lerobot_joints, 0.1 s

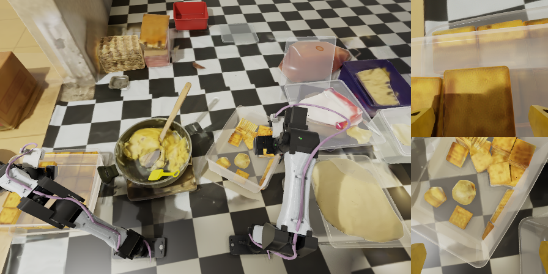R joints -13 78 98 -82 -6 -12, 282 -280 305, 47 -1 -88, 0 -100 2, 94. L joints 63 120 101 -44 29 59, 297 643 129, 62 13 -78, 0 -99 -17, 75. Camera -108 -17 967, 55 -3 -83, -3 -100 1
{"right_j1.pos": -13.3, "right_j2.pos": 78.1, "right_j3.pos": 98.0, "right_j4.pos": -82.3, "right_j5.pos": -5.5, "right_j6.pos": -12.2, "right_grip.pos": 100, "left_j1.pos": 63.3, "left_j2.pos": 120.4, "left_j3.pos": 101.1, "left_j4.pos": -43.8, "left_j5.pos": 29.5, "left_j6.pos": 59.3, "left_grip.pos": 80}

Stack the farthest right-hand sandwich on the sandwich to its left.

{"right_j1.pos": -13.3, "right_j2.pos": 78.1, "right_j3.pos": 98.0, "right_j4.pos": -82.3, "right_j5.pos": -5.5, "right_j6.pos": -12.2, "right_grip.pos": 100, "left_j1.pos": 63.1, "left_j2.pos": 120.3, "left_j3.pos": 101.1, "left_j4.pos": -43.6, "left_j5.pos": 29.4, "left_j6.pos": 59.3, "left_grip.pos": 79}
